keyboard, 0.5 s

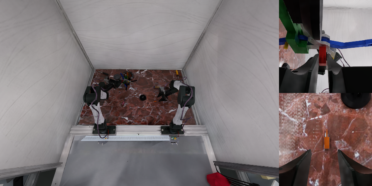R 207 900 472, -83 52 -18, -21 1 98, 45. L -178 814 616, 70 -3 72, -6 -100 2, 11. Camera 964, 1 86 51, 100 -1 0

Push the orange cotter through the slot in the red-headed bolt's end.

R> a1 f1 s1 x1 L> a2 f2 q1 x11
